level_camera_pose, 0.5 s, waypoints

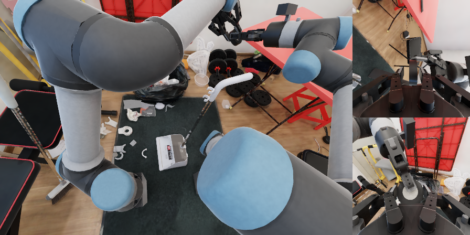R 286 292 550, -59 48 65, 79 19 58, 56. L 269 296 566, 73 53 -44, 43 -85 -31, 36. Camera 1173, 12 87 48, 99 -13 0
R571573388441548565579519558056 L567574392573553456543415469036

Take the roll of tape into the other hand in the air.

R571573388441549564579519558016 L567573391573552456543415469017
